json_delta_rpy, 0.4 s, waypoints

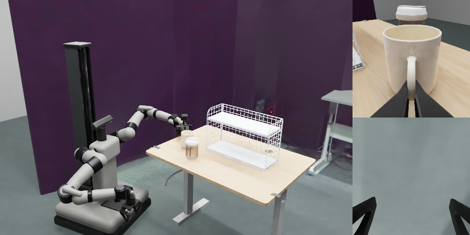R 357 -190 -348, 1 0 -100, 6 100 0, 89. L 532 193 48, 55 -83 -10, -84 -55 1, 6. Base. Camera 1292 -1527 857, -41 85 -34, 90 43 0

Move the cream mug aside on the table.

{"left": {"position": {"x": -0.2, "y": -1.4, "z": -3.3}, "rotation": {"roll": 0.2, "pitch": -0.6, "yaw": -0.3}, "grip": 0.00}, "base": {"forward": 0.0, "left": 0.1, "turn_left": 0.0}}
